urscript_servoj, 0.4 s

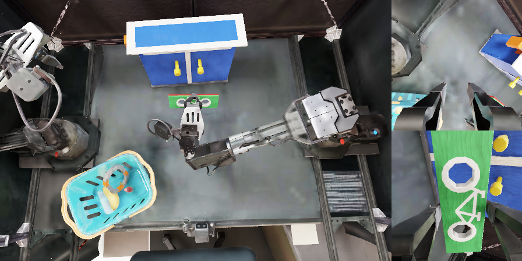R joints 13 34 -12 -61 91 28, 83 12 152, 89 -1 -45, 45 -4 89, 50. L joints 36 -44 16 3 103 83, 106 347 340, 17 -20 -96, 64 -72 26, 27. Camera -182 14 814, 25 -1 -97, -5 -100 -1
servoj([0.2285, 0.5970, -0.2103, -1.0598, 1.5914, 0.4833]) # right
rq_move(58) # right
servoj([0.6237, -0.7688, 0.2731, 0.0437, 1.7968, 1.4507]) # left
rq_move(148) # left

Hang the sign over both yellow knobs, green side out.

servoj([0.2180, 0.6724, -0.1737, -1.3615, 1.6761, 0.5369]) # right
rq_move(105) # right
